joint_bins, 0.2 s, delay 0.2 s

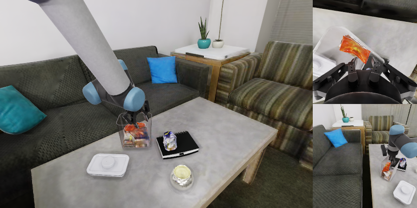R joints -174 -10 72 -165 -101 -75, 735 165 128, 23 -17 -96, 95 -15 26, 49. Camera 309 -323 569, 65 59 -47, 66 -75 -2

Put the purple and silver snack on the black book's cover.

128 128 128 128 128 128 146
